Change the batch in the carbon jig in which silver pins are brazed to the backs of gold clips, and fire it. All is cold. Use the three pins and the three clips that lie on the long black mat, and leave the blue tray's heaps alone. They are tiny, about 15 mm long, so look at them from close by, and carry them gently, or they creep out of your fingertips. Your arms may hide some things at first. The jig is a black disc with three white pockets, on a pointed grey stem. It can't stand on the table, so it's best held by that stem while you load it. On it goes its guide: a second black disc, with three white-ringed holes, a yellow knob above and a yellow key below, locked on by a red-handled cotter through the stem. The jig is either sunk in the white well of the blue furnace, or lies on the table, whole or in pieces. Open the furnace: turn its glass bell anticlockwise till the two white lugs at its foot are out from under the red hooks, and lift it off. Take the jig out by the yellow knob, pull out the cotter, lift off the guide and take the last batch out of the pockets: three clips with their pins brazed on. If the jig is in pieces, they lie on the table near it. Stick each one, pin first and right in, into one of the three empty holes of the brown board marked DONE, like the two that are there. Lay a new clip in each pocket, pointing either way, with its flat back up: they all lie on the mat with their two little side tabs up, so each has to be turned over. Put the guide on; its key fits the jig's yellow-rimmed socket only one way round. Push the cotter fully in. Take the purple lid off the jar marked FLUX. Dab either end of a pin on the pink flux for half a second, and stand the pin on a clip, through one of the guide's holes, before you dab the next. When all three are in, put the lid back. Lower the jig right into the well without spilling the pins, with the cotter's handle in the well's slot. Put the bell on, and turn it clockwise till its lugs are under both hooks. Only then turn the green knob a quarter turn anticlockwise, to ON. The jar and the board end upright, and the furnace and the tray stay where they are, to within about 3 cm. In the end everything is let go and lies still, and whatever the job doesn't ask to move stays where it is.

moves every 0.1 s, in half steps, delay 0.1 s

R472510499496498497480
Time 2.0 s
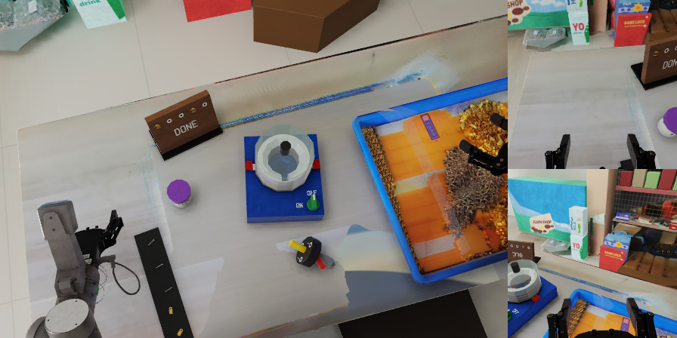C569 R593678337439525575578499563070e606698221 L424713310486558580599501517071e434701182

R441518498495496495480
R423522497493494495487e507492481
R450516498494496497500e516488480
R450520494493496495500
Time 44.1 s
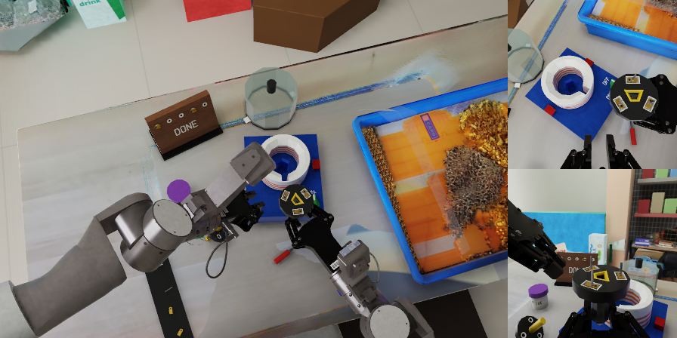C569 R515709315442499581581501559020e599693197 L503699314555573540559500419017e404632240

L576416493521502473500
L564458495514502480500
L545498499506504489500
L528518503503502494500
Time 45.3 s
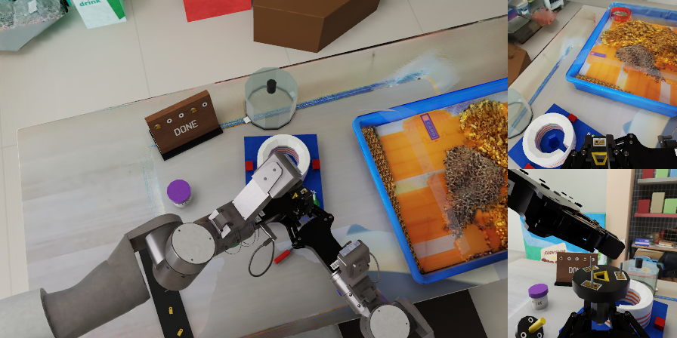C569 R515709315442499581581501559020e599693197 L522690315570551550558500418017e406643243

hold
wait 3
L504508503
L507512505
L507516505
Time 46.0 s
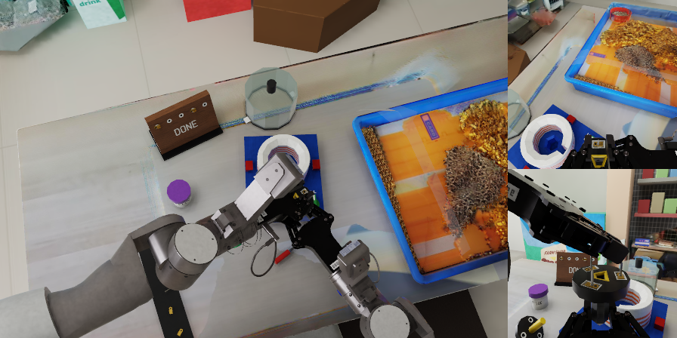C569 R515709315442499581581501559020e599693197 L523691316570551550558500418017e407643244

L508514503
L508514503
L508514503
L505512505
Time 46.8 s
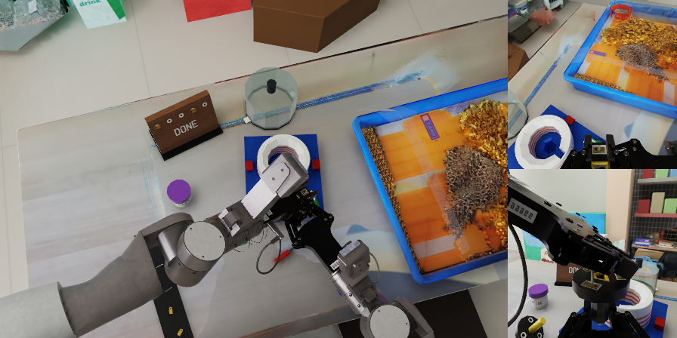C569 R515709315442499581581501559020e599693197 L525695317570551550558500418017e409645246

L503502496500502500492
L500500498498502500493
L500500500500500500494
hold
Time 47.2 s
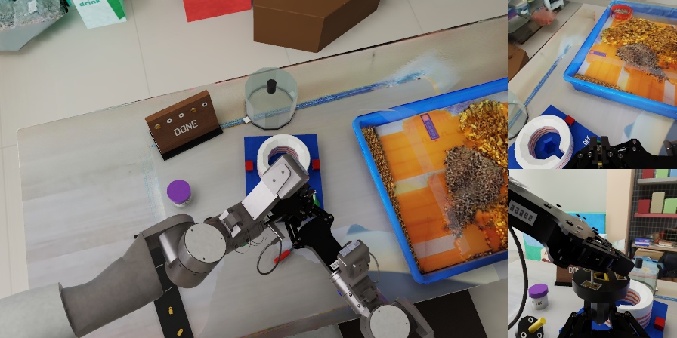C569 R515709315442499581581501559020e599693197 L525695317570551550558500418005e409646246

hold
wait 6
L500490500
L500480500
L498462500
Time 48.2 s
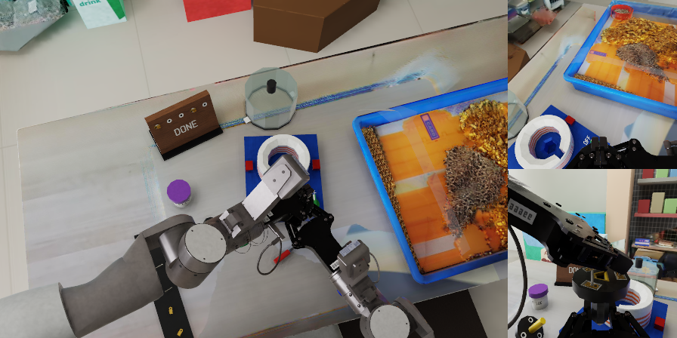C569 R515709315442499581581501559020e599693197 L525695317570551550558500419001e409646246

L496452499
L472470487492496511500
L446496471482492523500
L461498479489494516500
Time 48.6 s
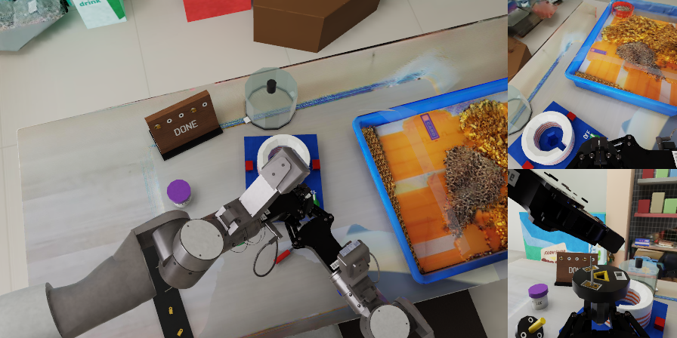C569 R515709315442499581581501559020e599693197 L523689315568555549559499419001e407642245

L468510482492496513500e492500488
L458534475485494516500e490506488
L454536472485494516500
L456538474485494516500
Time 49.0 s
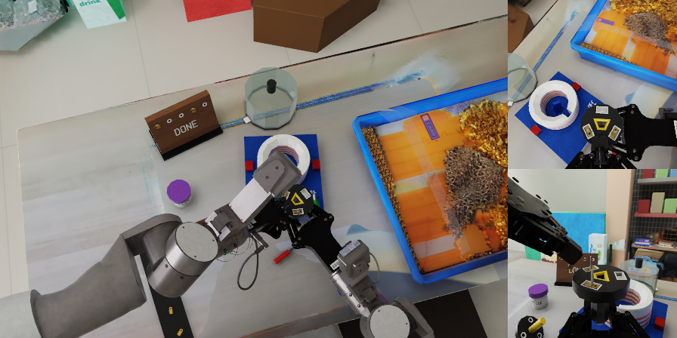C569 R515709315442499581581501559020e599693197 L513694310556569545563499422001e405639242

L454546472483494517500
L456546472485494518500
L456546474485494516500
L454550472485494516500
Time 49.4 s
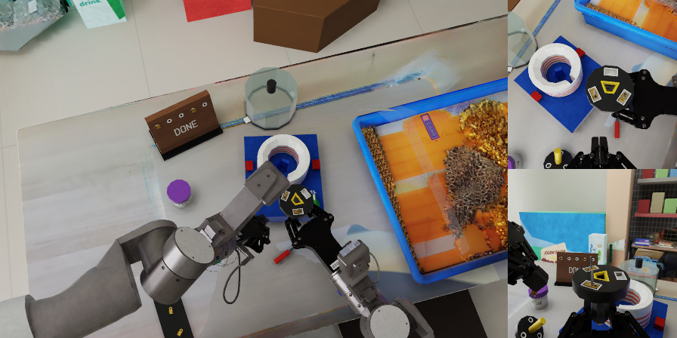C569 R515709315442499581581501559020e599693197 L504703304546580539566499425001e404638241

L454548474485494516500
L456550472483496515500
L456552472483494515500
L455550476485494514500
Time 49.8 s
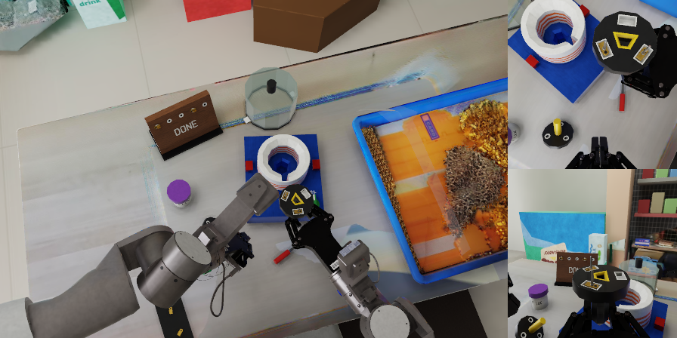C569 R515709315442499581581501559020e599693197 L495713298535588531569499428001e403638240

L458550475485494514500
L454554472483494515500
L456552472483494515500
L458552473485494516500
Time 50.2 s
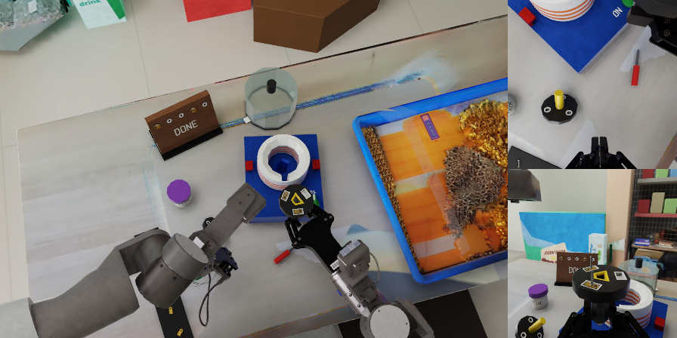C569 R515709315442499581581501559020e599693197 L487721294525594524572499430001e403639240

L458554473485494516500e510488514
L458554473484494513500e511484516
L472530487490496509500
L481528493490496509500
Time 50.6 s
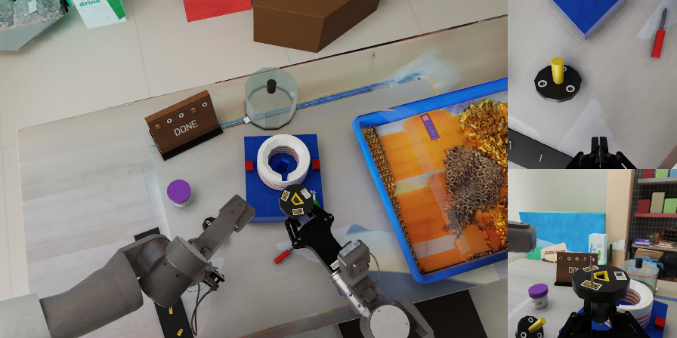C569 R515709315442499581581501558020e599693197 L478733288514598514575499434001e405638242

L487532492490496510500
L485536491490496510500e524490526
L489530492491496507500e522486524
L486520498493496507500
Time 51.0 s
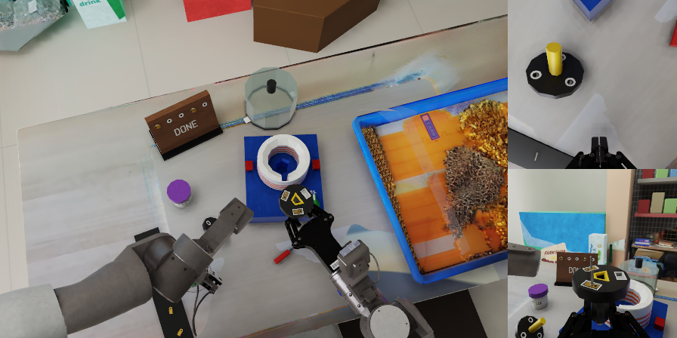C569 R515709315442499581581501558020e599693197 L475739286508599508577499436001e408637246

L490516498495496505500
L492514497495498503500
L496516497
L498516498e512490512
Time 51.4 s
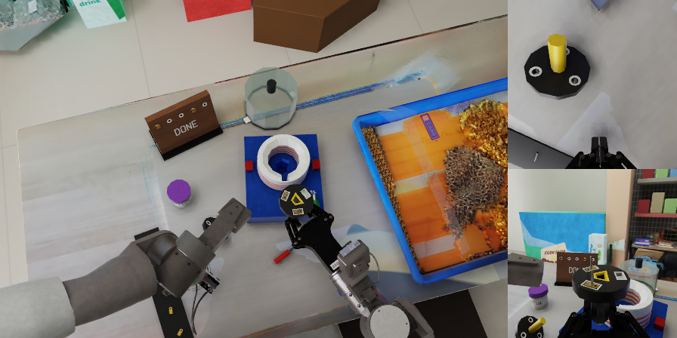C569 R515709315442499581581501558020e599693197 L473742286504600505578500437001e411637248

L500516498e514488513
L496510501
L498506502500500502522
L500502502500500500522
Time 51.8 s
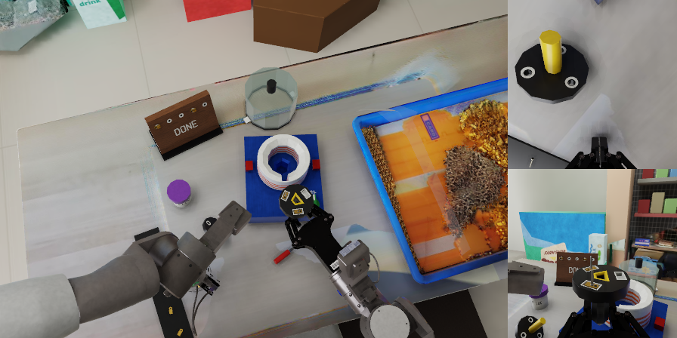C569 R515709315442499581581501558020e599693197 L473745285504600504578499437001e412636250

L500500502500498500515
hold
hold
hold
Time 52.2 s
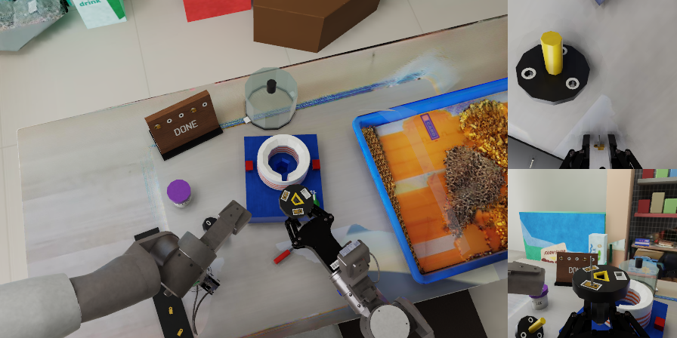C569 R515709315442499581581501558020e599693197 L473745285504600504578500437021e412636250

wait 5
L502496500512500490500
L502492500523500482500
L502494490524500478500
L502496488524500478500
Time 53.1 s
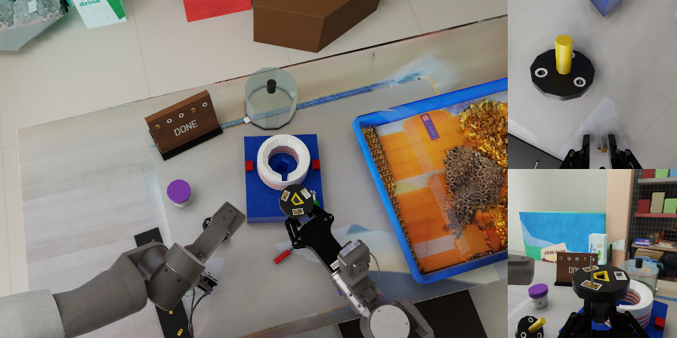C569 R515709315442499581581501558020e599693197 L474744287512598516578501438021e407637244

L500498488524498478500
L500500486524498478500
L500502486524500478500
L498502486524500478500
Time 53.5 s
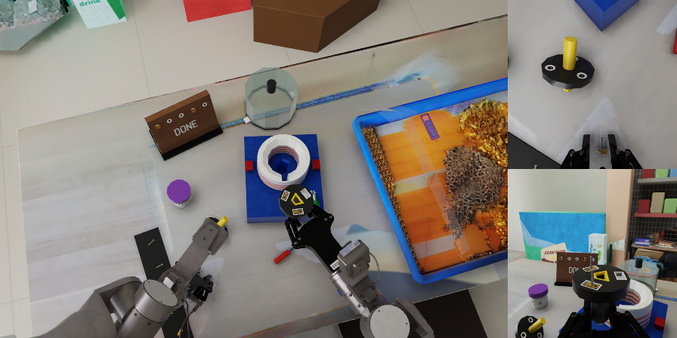C569 R515709315442499581581501558020e599693197 L474742287527590535578501438021e398640230

L498504486524498478500e472530424
L498504486524498480500e478534425
L498504486524498478500
L500502490524498478500
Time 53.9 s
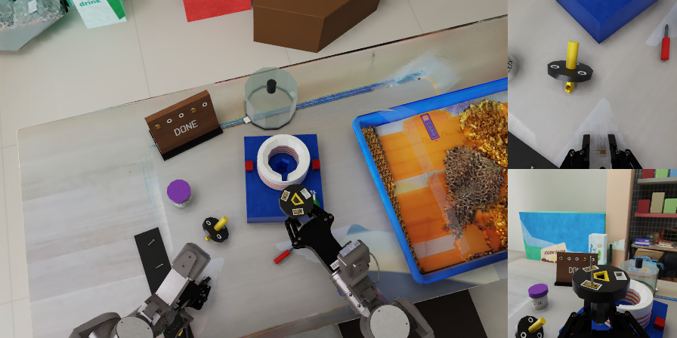C569 R515709315442499581581501558020e599693197 L474741287540575552578501438021e393645217

L494508489522498479500
L496506489524498480500
L494508489524498480500e500534462
L496508489524498478500e503540468
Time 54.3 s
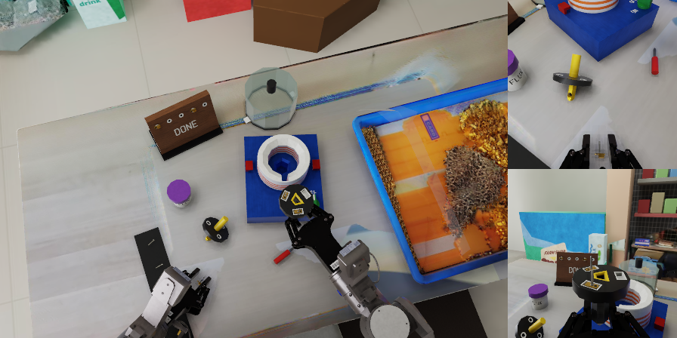C569 R515709315442499581581501558020e599693197 L474740286550556566579501439021e392649209

L493508491524498478500
L495508491526498480500
L497508493514500490500
L501510494
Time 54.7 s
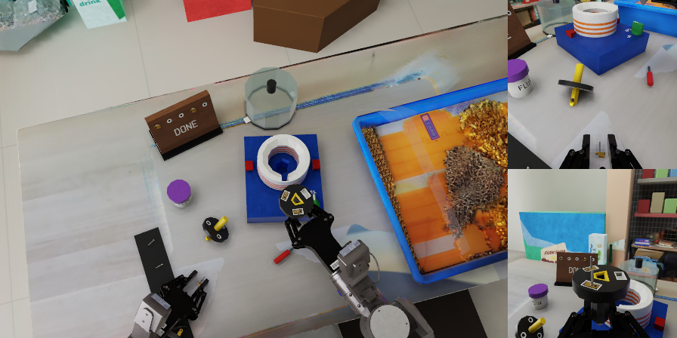C569 R515709315442499581581501558020e599693197 L473740285556536575580500440021e393656206

hold
hold
hold
L500506500
L500512498
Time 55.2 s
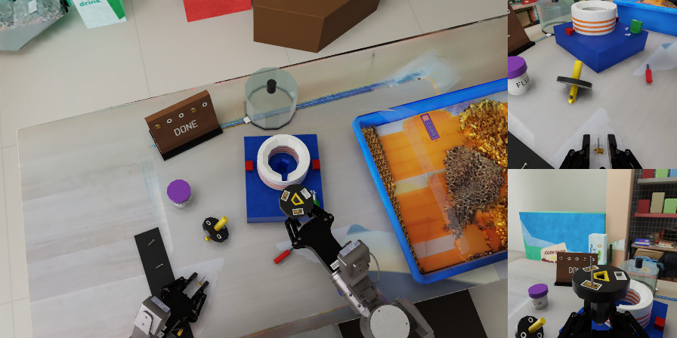C569 R515709315442499581581501558020e599693197 L473741285557535574580500439021e393657206

L500510498
L500508498
L500508500500502500500
L500506500
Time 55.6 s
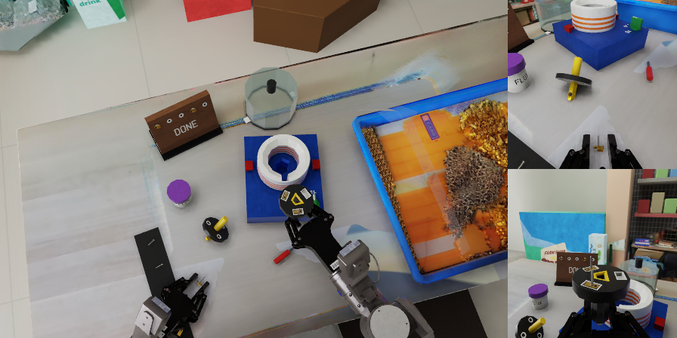C569 R515709315442499581581501558020e599693197 L473743285557535574579500439021e393658207

hold
L500502498500500500494
L500502498500500500494
L500502498500500500489
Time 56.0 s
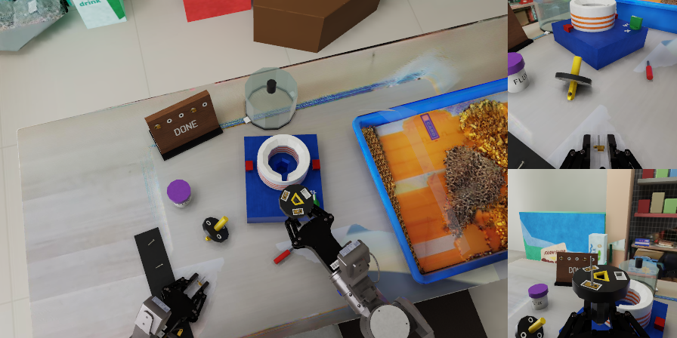C569 R515709315442499581581501558020e599693197 L473743285557535574579500439019e393658207

L500502500500500500491
L500502500500500500493
L500502498500500500494
L498502498500500500495
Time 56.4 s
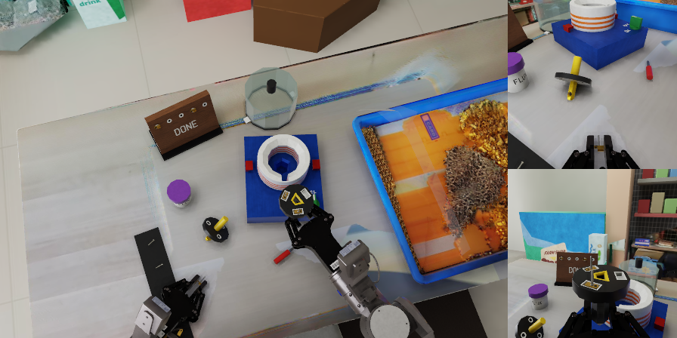C569 R515709315442499581581501558020e599693197 L473743285557535574579500439012e394658208

L498502498500500500495
L498502500500500500504
L500502498
hold
